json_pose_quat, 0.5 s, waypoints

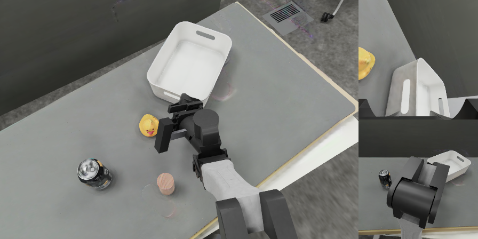R 353 -300 101, 89 -34 -30, 11 -49 87, 48. Camera 149 -1 759, 25 -34 -91, -81 -58 -1
{"arm": {"position": [0.353, -0.300, 0.101], "rotation": [0.404, 0.748, 0.304, 0.430], "gripper": 0.048}}

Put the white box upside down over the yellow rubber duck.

{"arm": {"position": [0.404, -0.336, 0.087], "rotation": [0.403, 0.751, 0.304, 0.426]}}
